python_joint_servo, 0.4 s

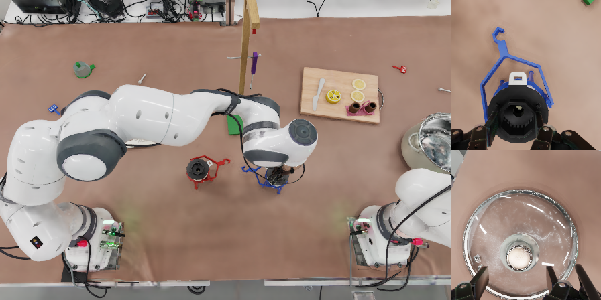R joints -49 6 -33 -137 7 142 63, 74 -1021 122, 0 0 -100, -52 86 0, 70. L joints -48 41 -37 -89 27 122 -140, 164 -157 130, 0 0 -100, 75 -66 0, 45. Camera -92 24 1045, 36 1 -93, 0 -100 -1
right.servo_j([-0.853, 0.113, -0.580, -2.393, 0.116, 2.486, 1.103])
right.gripper.move(0.070)
left.servo_j([-0.841, 0.722, -0.640, -1.548, 0.477, 2.138, -2.449])
left.gripper.move(0.045)

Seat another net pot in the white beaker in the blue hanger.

right.servo_j([-0.855, 0.127, -0.576, -2.390, 0.127, 2.493, 1.097])
left.servo_j([-0.841, 0.722, -0.640, -1.548, 0.479, 2.138, -2.458])
left.gripper.move(0.058)
